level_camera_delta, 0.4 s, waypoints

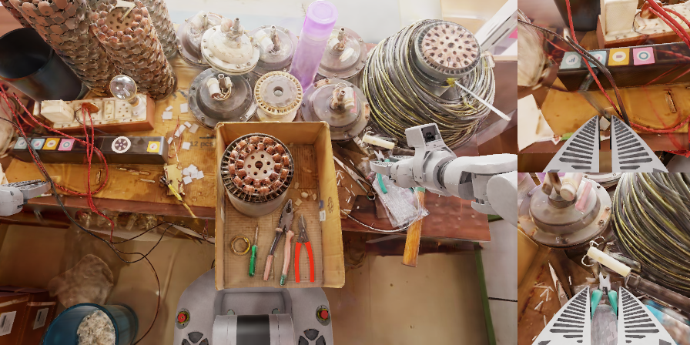R 337 759 267, -11 91 41, 97 1 25, 46. L -548 768 206, 5 90 44, 99 0 -10, 18. Camera 792, 1 95 30, 100 -1 0

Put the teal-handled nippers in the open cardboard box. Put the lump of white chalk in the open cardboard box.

R505445487500500500454 L495449479500500500482
